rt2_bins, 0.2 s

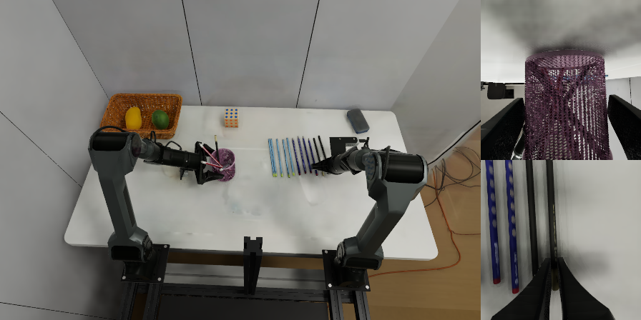R 351 -300 19, 44 5 -90, 10 -100 -1, 6. L 326 99 53, 13 -86 -49, 99 16 -2, 84. Camera -191 -8 916, 53 3 -85, 3 -100 -1

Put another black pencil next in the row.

0 129 128 128 128 127 127 255 128 128 128 128 128 128 56
